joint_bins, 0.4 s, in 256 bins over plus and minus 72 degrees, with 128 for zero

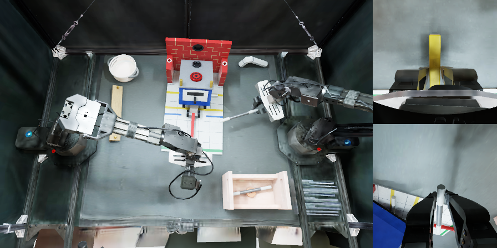R joints -36 -27 55 9 50 122, 104 -266 84, 2 21 -98, -95 -31 -9, 12. L joints -9 32 -8 -5 66 86, -92 -9 25, -8 1 -100, 8 100 0, 16. Camera -256 16 965, 33 -1 -95, -1 -100 1

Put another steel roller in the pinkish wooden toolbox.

160 119 117 116 142 114 0 128 128 128 128 128 128 0
